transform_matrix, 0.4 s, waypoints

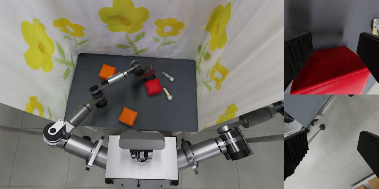R 287 -515 387, -1 1 -100, 67 -74 -1, 72. L 503 -43 55, 9 -36 -93, 32 -87 37, 60. Camera -27 -3 1301, 30 1 -95, 3 -100 0
right matrix: 0.740 0.673 -0.005 0.287 0.673 -0.740 0.013 -0.515 0.005 -0.013 -1.000 0.387; gripper: 0.072
left matrix: 0.943 0.320 0.094 0.503 0.332 -0.871 -0.361 -0.043 -0.033 0.372 -0.928 0.055; gripper: 0.060

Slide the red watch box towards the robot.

right matrix: 0.740 0.673 -0.004 0.287 0.673 -0.740 0.013 -0.515 0.006 -0.012 -1.000 0.387
left matrix: 0.943 0.320 0.093 0.489 0.332 -0.873 -0.357 -0.047 -0.033 0.367 -0.930 0.044; gripper: 0.059
